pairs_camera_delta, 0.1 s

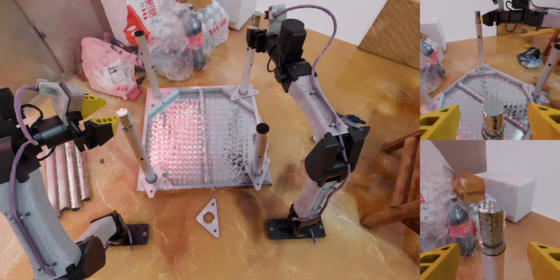R 167 -366 764, -26 -79 56, 96 -22 15, 61. L -230 -63 522, 73 -42 53, 66 64 -40, 60. Camera 900, 0 -51 -86

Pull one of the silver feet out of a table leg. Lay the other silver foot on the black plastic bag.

R: position x=-1 y=-5 z=+3 rotation rx=+0.6 ry=+0.1 rz=-0.1 grip=-1 | L: position x=+2 y=+1 z=+6 rotation rx=-0.2 ry=-0.2 rz=-0.4 grip=-1
